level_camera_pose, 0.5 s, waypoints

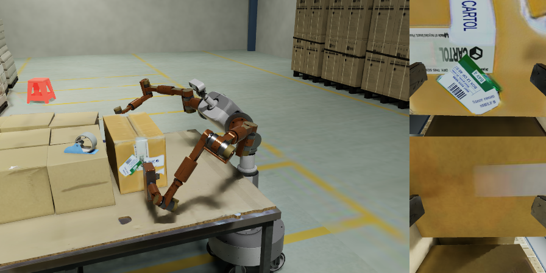R -517 765 2191, 28 0 -96, -4 -100 -1, 84. L -288 762 1585, -32 0 95, 0 100 0, 84. Base. Camera 901, 0 34 94, 100 0 0
R371691798528500404496400499084 L428691646468500595500600500084 B500500500

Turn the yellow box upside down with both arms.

R372689793532499405500400501084 L428691646468500595500600500083
